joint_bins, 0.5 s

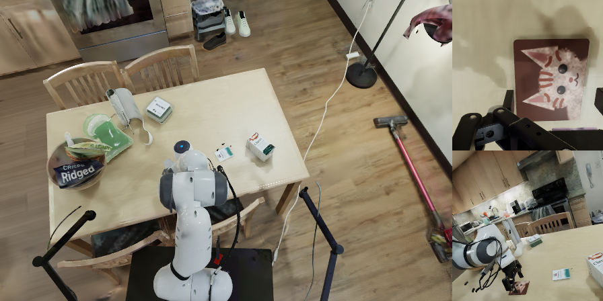R joints -4 37 9 -123 -22 160 88, 546 71 20, 2 -2 -100, 91 42 1, 87. Camera -102 -100 1589, 46 0 -89, 0 -100 1

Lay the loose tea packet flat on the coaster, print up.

110 135 132 155 135 108 100 255
